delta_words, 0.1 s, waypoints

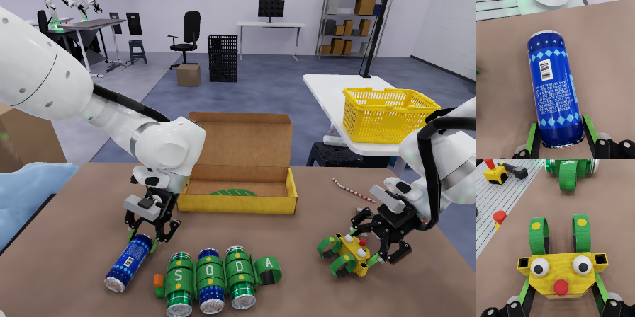R 309 559 443, -74 62 -26, -33 1 95, 74. L -243 569 470, -41 83 -38, -91 -33 25, 60. Camera 595, 1 54 84, 100 -1 0

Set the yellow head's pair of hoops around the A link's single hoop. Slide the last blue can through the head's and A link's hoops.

R left 44 up 49 near 14 cw 3 tipleft 4 close 40 L right 0 tipaway 3 tipright 1 open 3
